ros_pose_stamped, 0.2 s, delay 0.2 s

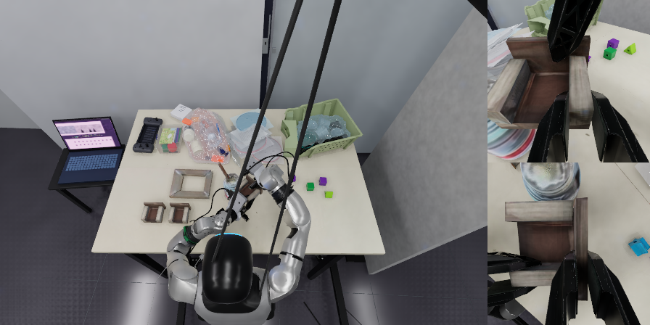R 369 -74 170, 28 30 -91, 73 -68 0, 9. L 318 -52 151, 71 -64 -30, -68 -74 -2, 17. Camera -97 -40 1034, 55 1 -84, 0 -100 -1
right_pose: {position: {x: 0.3692, y: -0.0740, z: 0.1697}, orientation: {x: -0.895, y: -0.392, z: -0.195, w: 0.085}}
right_gripper: {position: 0.0091}
left_pose: {position: {x: 0.3183, y: -0.0524, z: 0.1507}, orientation: {x: 0.748, y: -0.298, z: 0.555, w: 0.209}}
left_gripper: {position: 0.0166}

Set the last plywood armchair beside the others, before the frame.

right_pose: {position: {x: 0.3695, y: -0.0740, z: 0.1691}, orientation: {x: -0.894, y: -0.394, z: -0.196, w: 0.085}}
right_gripper: {position: 0.0399}
left_gripper: {position: 0.0119}
